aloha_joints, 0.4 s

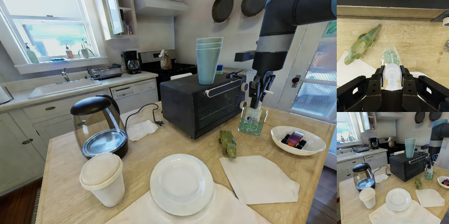R joints -202 -84 113 -118 -90 -20, 500 -61 162, 0 0 -100, -4 -100 0, 26. Camera 379 412 351, 70 -54 -47, -63 -77 -7
[-3.531, -1.470, 1.971, -2.066, -1.572, -0.345, 0.30]

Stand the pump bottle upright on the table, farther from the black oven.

[-3.819, -1.594, 1.968, -1.948, -1.571, -0.634, 0.00]
